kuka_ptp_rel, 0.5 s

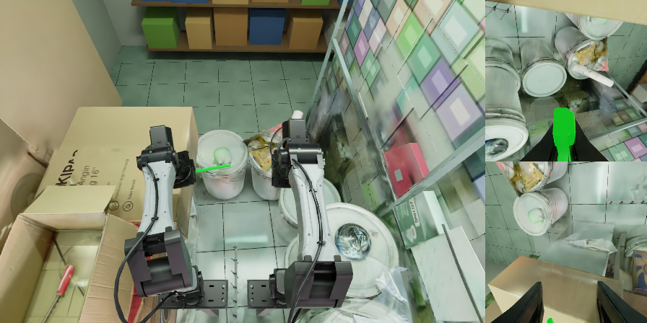R joints 0 79 80 -70 -5 91, 302 -121 356, 37 8 -93, -93 1 -37, 43. L joints 12 84 71 -56 19 -91, 334 147 303, 40 -25 -88, 91 20 35, 8. Camera -94 1 1041, 54 -2 -84, -1 -100 2

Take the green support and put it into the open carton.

R: PTP_REL {A1 0.40, A2 0.00, A3 0.00, A4 0.08, A5 0.52, A6 0.23}
R: GRIP(43.8)
L: PTP_REL {A1 13.12, A2 0.08, A3 4.99, A4 -7.46, A5 1.90, A6 4.46}
L: GRIP(0.0)
